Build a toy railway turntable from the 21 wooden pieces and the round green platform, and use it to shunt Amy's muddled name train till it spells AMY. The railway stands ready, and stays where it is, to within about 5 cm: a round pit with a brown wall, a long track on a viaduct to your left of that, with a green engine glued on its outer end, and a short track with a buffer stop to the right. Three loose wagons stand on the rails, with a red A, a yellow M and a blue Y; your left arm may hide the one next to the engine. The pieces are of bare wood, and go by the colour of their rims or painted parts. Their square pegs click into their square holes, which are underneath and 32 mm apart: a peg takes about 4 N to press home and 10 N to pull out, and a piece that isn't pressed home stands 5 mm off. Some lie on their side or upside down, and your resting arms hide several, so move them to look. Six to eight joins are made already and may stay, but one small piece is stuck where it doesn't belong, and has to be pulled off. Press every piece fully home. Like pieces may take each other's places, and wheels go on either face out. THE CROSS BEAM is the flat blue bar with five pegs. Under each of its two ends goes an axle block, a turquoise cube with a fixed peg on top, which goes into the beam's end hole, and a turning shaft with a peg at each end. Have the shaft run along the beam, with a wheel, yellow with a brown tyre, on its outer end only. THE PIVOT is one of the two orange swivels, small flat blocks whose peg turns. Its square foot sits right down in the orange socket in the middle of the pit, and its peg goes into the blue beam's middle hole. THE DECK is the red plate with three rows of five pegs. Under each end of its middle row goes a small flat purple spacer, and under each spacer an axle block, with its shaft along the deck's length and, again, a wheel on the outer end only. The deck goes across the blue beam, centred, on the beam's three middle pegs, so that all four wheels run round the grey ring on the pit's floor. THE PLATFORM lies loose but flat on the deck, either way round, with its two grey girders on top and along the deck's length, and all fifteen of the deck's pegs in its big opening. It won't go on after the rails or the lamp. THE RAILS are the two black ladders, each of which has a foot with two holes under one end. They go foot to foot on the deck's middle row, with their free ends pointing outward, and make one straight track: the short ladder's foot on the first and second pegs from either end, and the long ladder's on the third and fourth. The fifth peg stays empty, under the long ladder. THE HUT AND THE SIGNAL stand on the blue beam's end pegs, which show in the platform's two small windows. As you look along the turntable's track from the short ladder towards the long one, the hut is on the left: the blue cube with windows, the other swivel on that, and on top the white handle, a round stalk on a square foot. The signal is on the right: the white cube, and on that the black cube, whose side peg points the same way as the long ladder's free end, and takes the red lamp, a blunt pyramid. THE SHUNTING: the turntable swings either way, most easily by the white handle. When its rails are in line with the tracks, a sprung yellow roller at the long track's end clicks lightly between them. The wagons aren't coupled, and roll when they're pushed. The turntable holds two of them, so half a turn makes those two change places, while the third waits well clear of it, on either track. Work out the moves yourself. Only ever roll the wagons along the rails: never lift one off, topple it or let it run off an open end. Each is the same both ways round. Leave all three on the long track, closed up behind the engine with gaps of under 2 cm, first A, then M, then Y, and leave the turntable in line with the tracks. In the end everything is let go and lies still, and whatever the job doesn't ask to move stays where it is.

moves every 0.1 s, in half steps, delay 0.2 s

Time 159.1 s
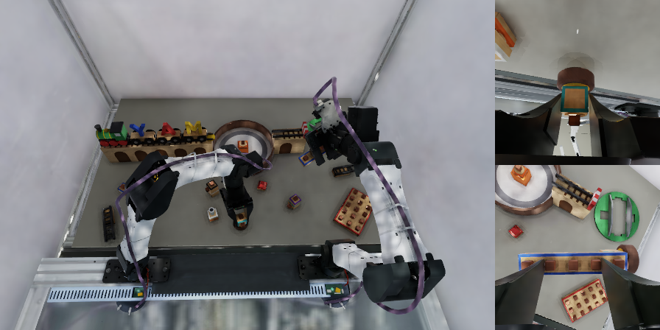C558 R551661370466558574576471558077 L493712331508596474593503538032

R319468523576398476490 L365406571498460486490
R315470503580398481490 L364420555498460486490
R311468479586400486490 L356430536497456484490
R310466463587400492490 L349436520497450484490
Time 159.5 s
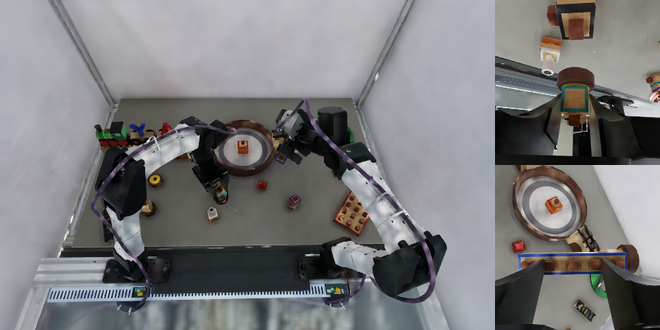C558 R526663374438546563536445576077 L474699348519596481579496561032

R315464438591402497490 L359438485497446484490
R321462424591404503490 L378436465500446485490
R331460402591406509490 L428454457498466488490
R339458387590408514490 L470470463499486490490
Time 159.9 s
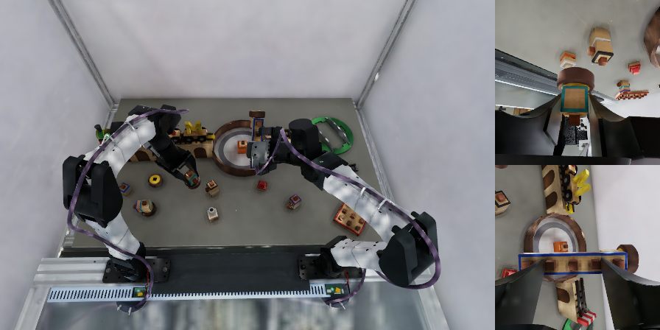C558 R500666367415534540497421561077 L449690353528596492556491583032

R353460372588412521490 L501492475495498491490
R364464360585416526490 L506504479491500492490
R387472365573426527490 L507504481492500494490
R406474374563434527490 L505502484494500494490
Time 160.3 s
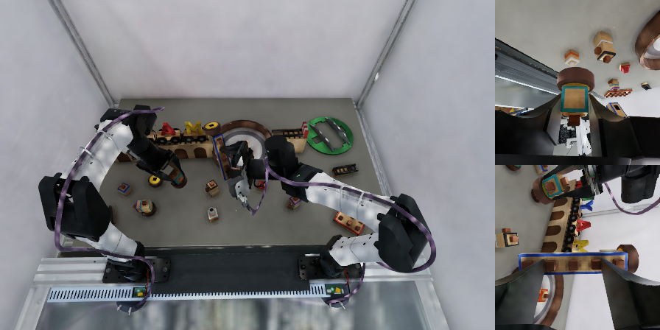C558 R477667350403523509480405525077 L445686351530595496550488586032

R432476402545450524490 L504502486494500495490
R450478421533462519490 L503500491
R471480448519476515490 L509496489
R486484467511484509490 L517496486499498498490
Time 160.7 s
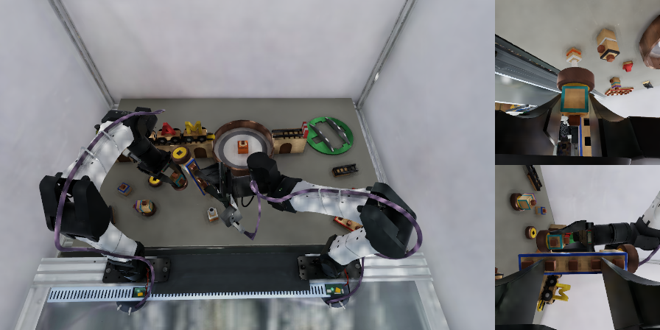C558 R465668335402516487484401499077 L446687349532594493549489586032

R493484477506490506490 L522496483
R494486481504490505490 L530492480
R495486483504492505490 L530490482
R494486481502492506490 L528492483504500501490
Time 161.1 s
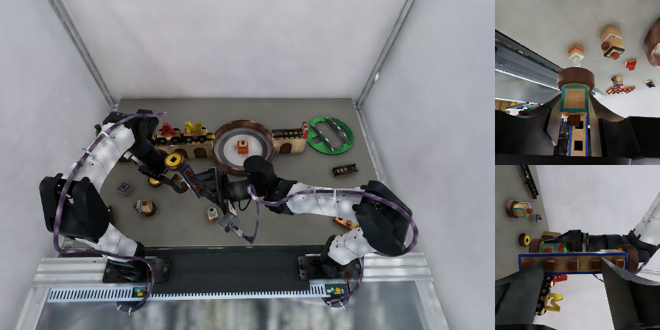C558 R464668333402515485485401495077 L448687346533594491550491586032

R495486483502492506490 L520494490
R495488483502492506490 L512496498
R495488483501492504490 L506498506
R496492487501494504490 L502500508
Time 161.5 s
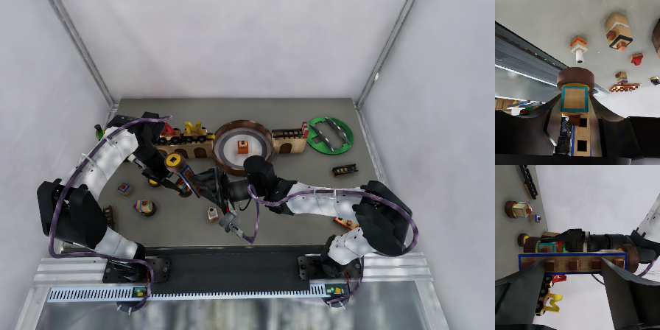C558 R464667332402515484486401494077 L451686343533594491551491586032

R498496492 L502500508
R499496498 L502500508
L503498510506498500490
L502498508
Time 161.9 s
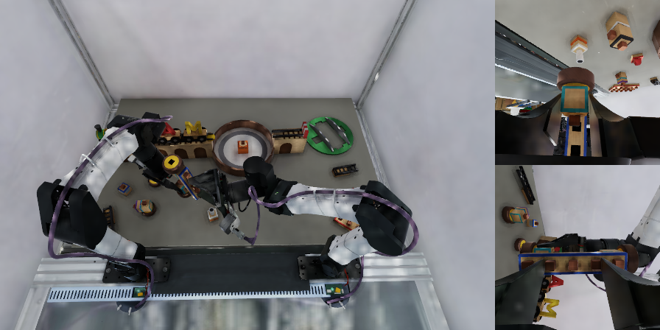C558 R463666331403513481488401493077 L451686343533594491550491586032

L502500506
hold
hold
hold
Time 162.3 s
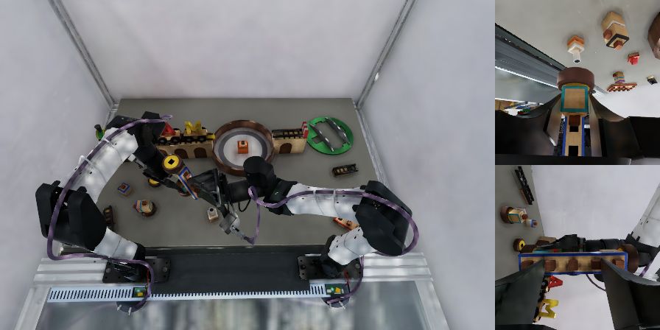C558 R463666331403513481489401493077 L452686344533594493549489586032

hold
L501502497
L507502496500504500490
L511502495
L513502494500506500490
L510502497
L506502498
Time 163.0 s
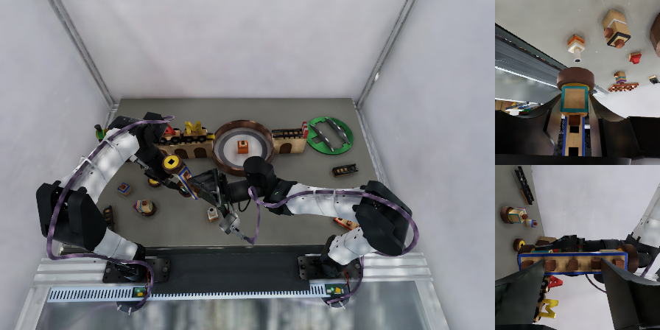C558 R463666331403513481489401493077 L453686343533594492551489585032

hold
hold
hold
L502502499
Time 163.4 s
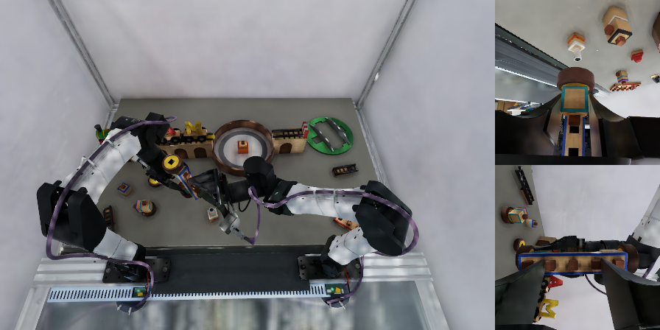C558 R463666331403513481488401493077 L454686343533594492552489585032

R500500500
L507502496500502500490
L510502493500504500490
L514502490500506500490
L515500489500508500490
L512496490499504498490
L512494490499502496490
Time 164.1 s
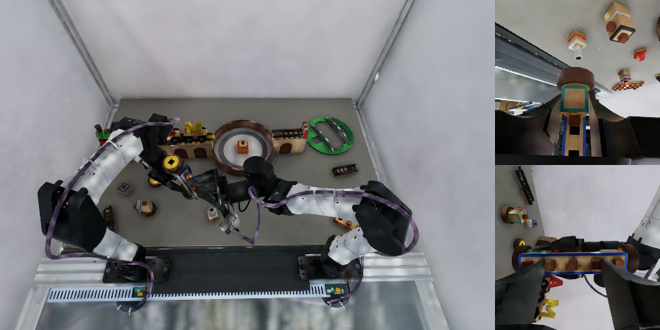C558 R463666331403513481488401493077 L456686341533594491555489583032

L508494493
L506494494496500495490
L509492489496500493490
L513488488495502491490
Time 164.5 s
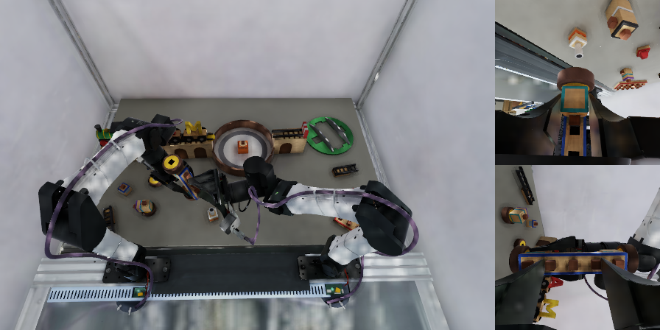C558 R463666330403513481488401493077 L457687341533594490555489583032

L514488485493502492490
L516486485493502490490
L511488488496500493490
L508492493498500494490
L504494499501500497490
L501496502502498499490
L501496502
L503496501
L503496501
L502496499
L502496499
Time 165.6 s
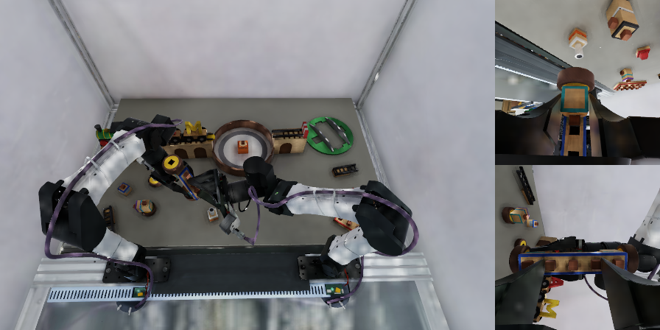C558 R463667330403513481488401494077 L457687341533594490555490583032

L502496499
L502496499
L502496499
L502496499
L502496499
L502496499
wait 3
R498484515508506506490 L521488479492504488490
R496470528514512512490 L538480461487506479490
R495456544522518516490 L550470447478508471490
R494442556527524521490 L561460433472510463490
R494446554527524519490 L554464437471508467490
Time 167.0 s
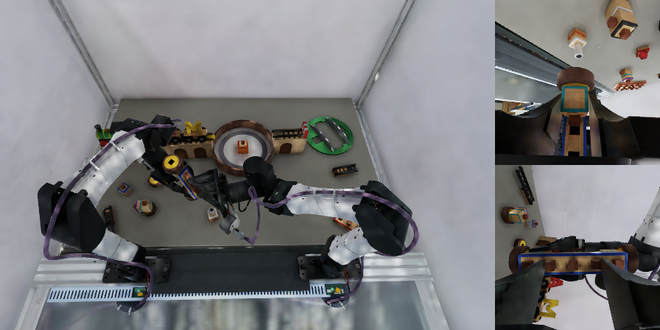C558 R463666330403512481489401493077 L458686340533594492555488583032

R496446554527522519490 L552464438471508467490
R496458541521518514490 L541472452477506474490
R496468533516514512490 L534480462483506478490
R494474523514510510490 L528486470486504481490
R496480520511508507490 L524488476489504485490
R496480522511508507490 L522490476489504485490
R497484518508506506490 L519492481490504488490
R498488513506504505490 L517494486493502490490
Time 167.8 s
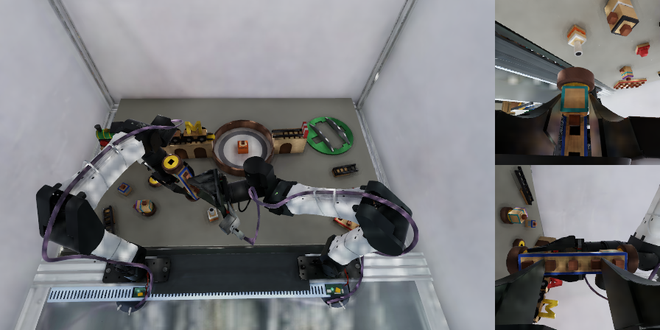C558 R463666330403513481489401493077 L458686340534594492555488583032

R499492511505502503490 L512496490493502492490
R500496506503502501490 L509498495496502495490
R501500502500500500490 L506500500499502496490
R500502500 L503502503499500498490
L503502501
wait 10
L500500500500500500514
L500498500500500500509
L499498496498500501508
L494500495
L486490494498502507500
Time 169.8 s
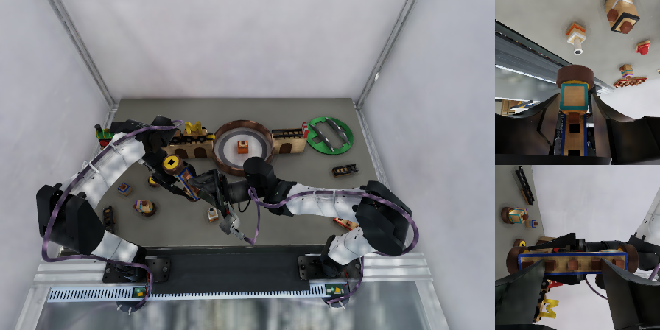C558 R463667330403513481488401493077 L459686340536593491555487583040

L480476496498502507500
L474464498500502506500
L473456500500502506500
L468458504506514506500
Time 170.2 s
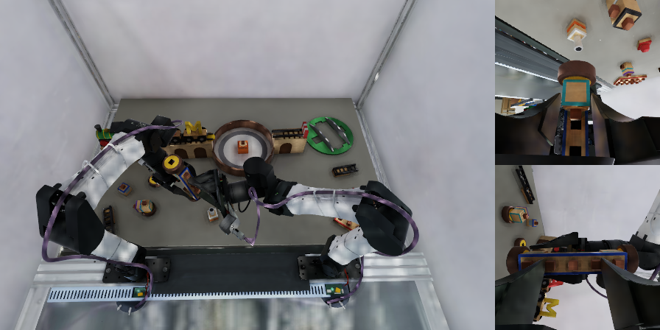C558 R463667331403513482488401493077 L459683339536593490555487583040

L464462505513524507500
L451482526529554506500
R500506500 L436500545545580505500
R502512499496498495490 L421516556552600507505
